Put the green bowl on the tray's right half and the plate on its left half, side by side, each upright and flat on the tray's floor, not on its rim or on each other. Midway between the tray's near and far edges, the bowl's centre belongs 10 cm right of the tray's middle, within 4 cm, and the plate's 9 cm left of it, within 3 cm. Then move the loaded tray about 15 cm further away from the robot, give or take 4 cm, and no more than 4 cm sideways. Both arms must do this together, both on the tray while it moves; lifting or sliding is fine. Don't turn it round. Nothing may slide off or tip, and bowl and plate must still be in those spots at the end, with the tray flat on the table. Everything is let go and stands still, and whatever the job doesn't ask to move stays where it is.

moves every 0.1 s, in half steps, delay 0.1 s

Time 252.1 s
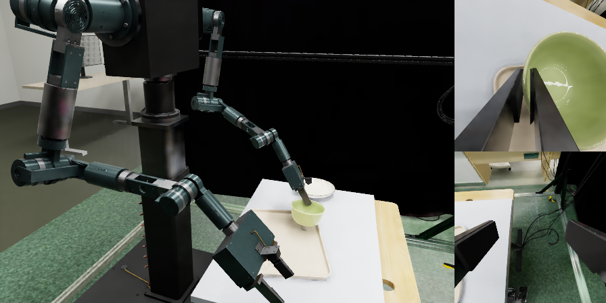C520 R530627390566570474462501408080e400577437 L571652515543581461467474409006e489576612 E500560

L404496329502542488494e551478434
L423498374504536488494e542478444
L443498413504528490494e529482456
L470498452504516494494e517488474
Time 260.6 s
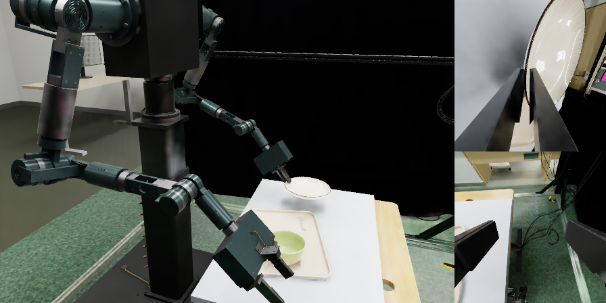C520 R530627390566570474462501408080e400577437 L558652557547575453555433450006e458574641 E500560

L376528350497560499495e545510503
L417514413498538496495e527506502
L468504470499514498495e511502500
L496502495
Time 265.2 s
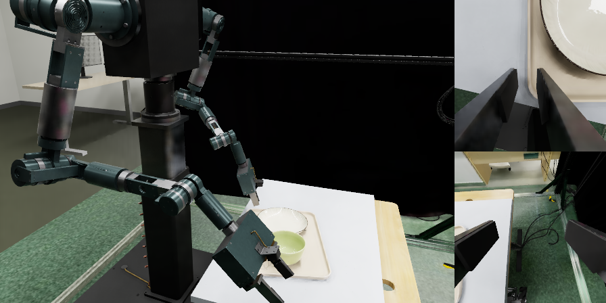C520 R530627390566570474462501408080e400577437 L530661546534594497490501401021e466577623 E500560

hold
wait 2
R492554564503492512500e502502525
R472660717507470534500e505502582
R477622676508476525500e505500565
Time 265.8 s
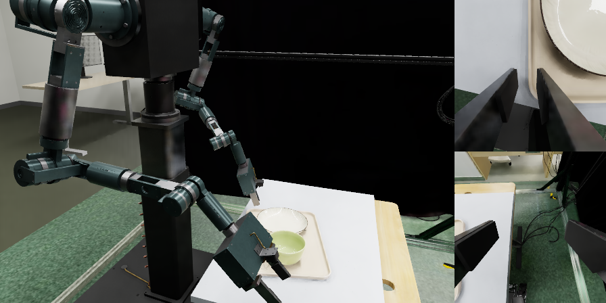C520 R527643408559578480471498404080e401577443 L530661546534594497490501401021e466577622 E500560

R468606718508470525500e506496573
R463602733502464527500e510492578
R478548637505480513500e503494544
R502502521
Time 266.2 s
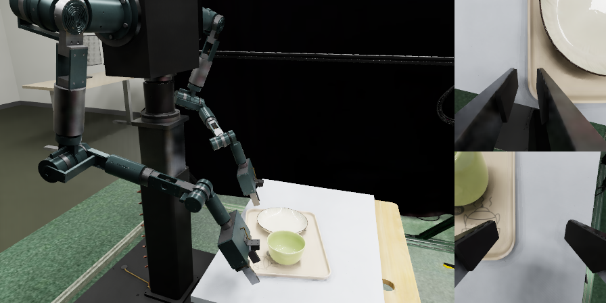C520 R521661447549587495490500401080e401576456 L530661545534594497490501401021e466577622 E500560

hold
hold
hold
hold
R502510506500500500483 L504508498
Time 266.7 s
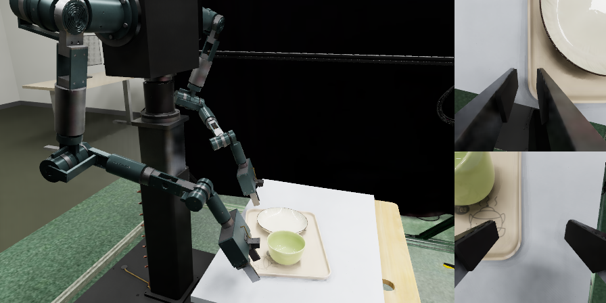C520 R521661447549587495490500401080e402576457 L530661545534594497490501401021e467577622 E500560

R506518508500500500484 L507516497
R509520511500500500479 L510518498e535504507
R509520511500500500482 L508516499e541506509
R507518512500500500478 L508516499
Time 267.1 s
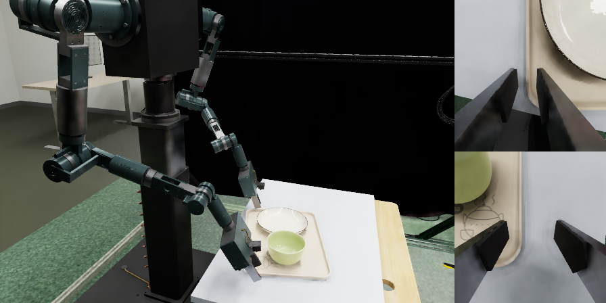C520 R522665448549587494490499401050e404576458 L532665545535594498490501401021e470578622 E500560

R508518514500500500482 L508516499
R505514513502500499484 L506512500
R505512511502500499488 L504510500500498500500e528502506
R502506506500500500473 L503506501500498500479e525502507
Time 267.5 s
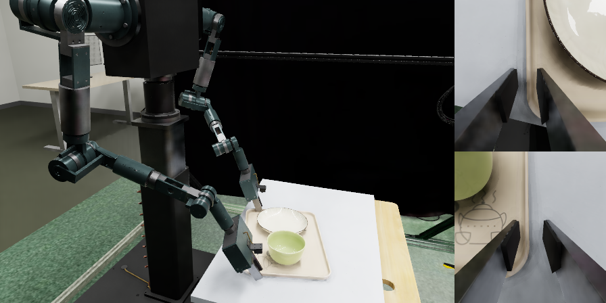C520 R523668450550587495490500401024e406576459 L532668545534594497490500400021e473578623 E500560

R501500502500500500476 L502502499500500500479
R500500500500500500494 L500500500501500502495
R500500500500500500494 L498500501500502500495
R502500499500500500493 L500500500500502500495
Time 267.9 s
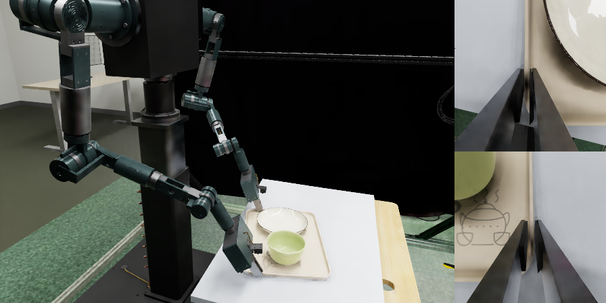C520 R523668451550587495490500401008e406576459 L533668544534594497491500400006e476578623 E500560

R500494500 L500494500
R500488500 L500488500
R506490498 L504490498
R511492495 L509492496
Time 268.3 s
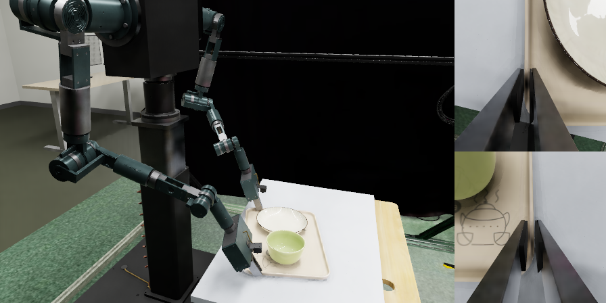C520 R523667451549587495489500401008e407576459 L533667545533594497491500400006e477578623 E500560

R519494492e517502482 L519496492e533500502
R526496489e524502479 L524498490e540500499
R527498487 L529498490
R529498490 L527498491
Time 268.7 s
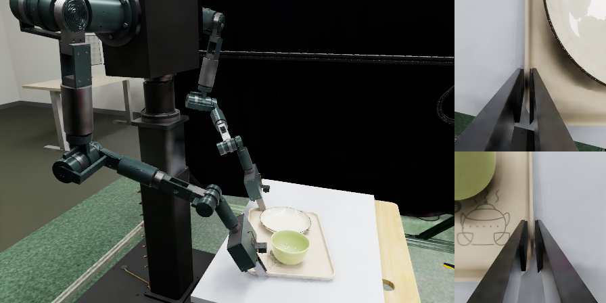C520 R527667450549587495490500401008e410576457 L537666543533594497491500400006e481578622 E500560

R529498490 L529498490
R530498488 L528498489
R530498488 L526500489e534498495
R528498489 L527500491e537496496
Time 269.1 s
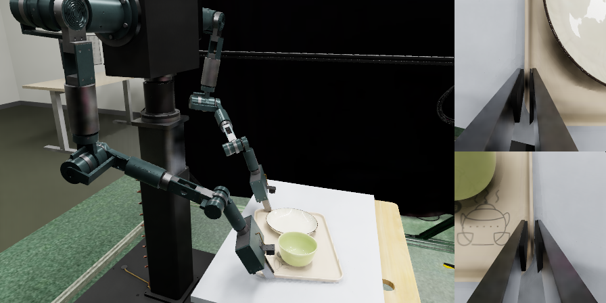C520 R533667448549587495490500401008e416576455 L542667541533594497491500400006e486578620 E500560

R528498489 L529496490
R529498490 L526498489
R529498490 L527500491
R528498489e528496480 L527500491
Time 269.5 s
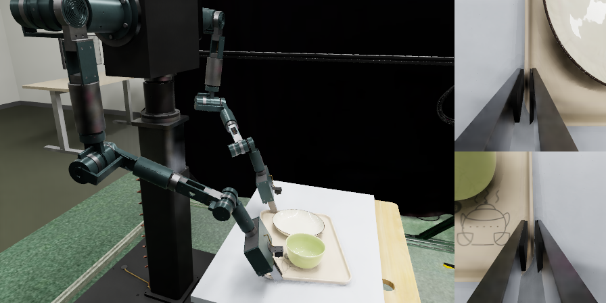C520 R538667446549587495490500401008e422575453 L548667539533594497491500400006e492577618 E500560

R528496489e528496480 L528498489e534494493
R528496489 L526498489e536492492
R528498489 L529498490
R528498489 L529498490
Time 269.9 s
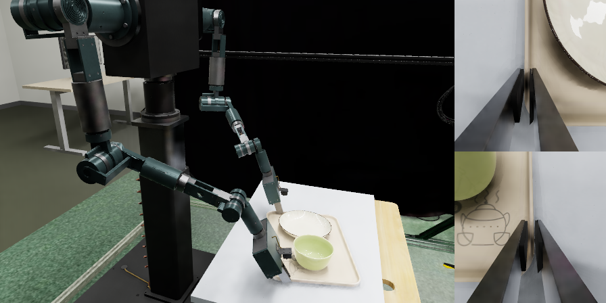C520 R544667444549587495490500401007e427574450 L553666537533594497491500400006e497576615 E500560

R528498489 L527498491
R526498489 L525500492
R517498493 L517500495
R515498494 L516498496e523494499
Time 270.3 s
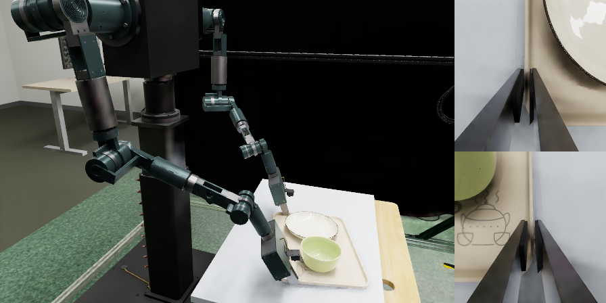C520 R548667442549587495489500401007e433572449 L558666535533594497491500400006e501574613 E500560

R519498492 L517498493e527492498
R519498492 L519498494
R517498493 L516500496
R517498493e517494484 L515500494
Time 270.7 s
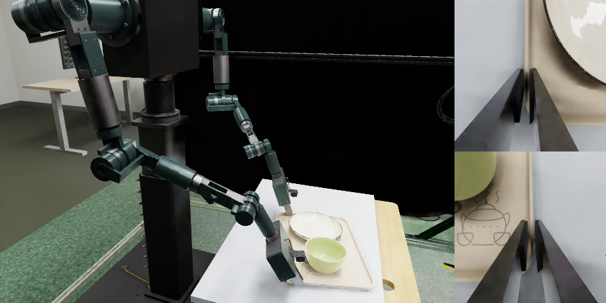C520 R552667441549587495489501401007e436571448 L561666534533594497491500400006e505573611 E500560

R515498494e517494482 L513498495
R512498493 L511498495
R509498496 L507500497
R509498496 L508500499
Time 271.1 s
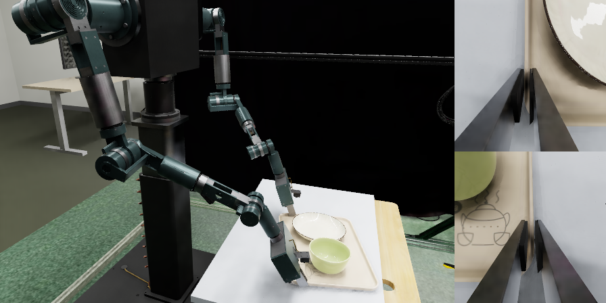C520 R554667440549587495489500401007e439570446 L564666533533594497491500400006e506572610 E500560

R509498496 L510500498
R509498496 L509500496e517494499
R511498495 L507498497e517494499
R511498495 L510498498
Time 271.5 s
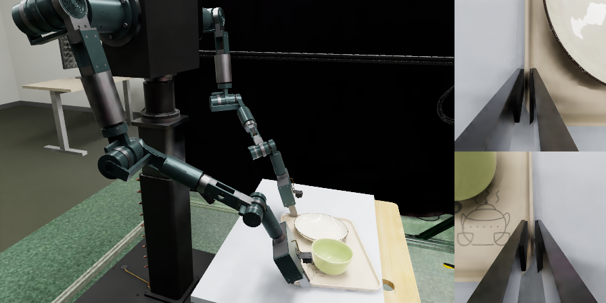C520 R556667439549587495490500401007e441569445 L565666532533594497491500400006e508572609 E500560

R509498496 L510500498
R507498497 L506500498
R506502498 L506502498
R507504497 L506504498
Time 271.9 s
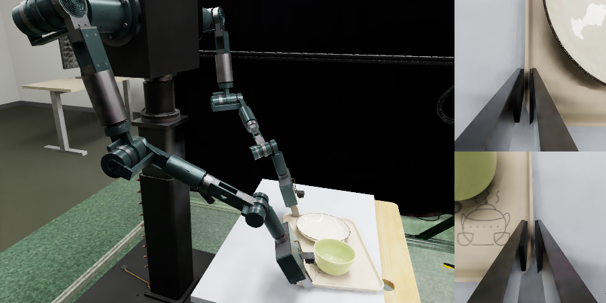C520 R557667439549587495489500401007e443568445 L567667532533594497491500400006e510571608 E500560

R507504497 L506506498
R504502498 L504504500
R502504499 L503502501
R500508500e507496486 L500506500
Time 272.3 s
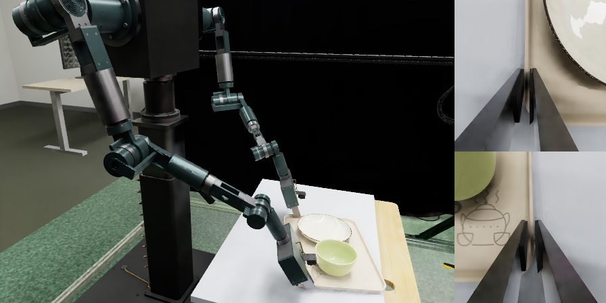C520 R558668438550587495489500401007e444567444 L568667531534594497491500400006e510571608 E500560

R500504500e505496487 L500504500
hold
hold
hold
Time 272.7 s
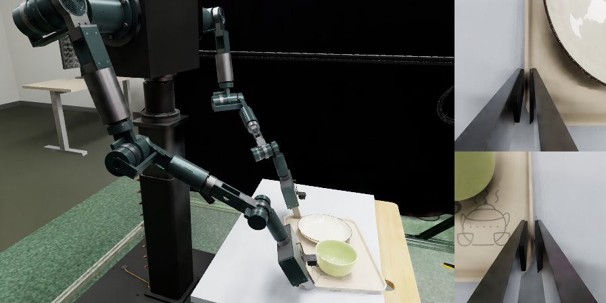C520 R558668438550587495489501401007e445567443 L568668531534594497491500400006e510570607 E500560

R499500498500498500518 L500500500500500500519
R499500498500498500518 L500500500500500500519
R501500497500500500505 L500500500500500500506
hold
hold
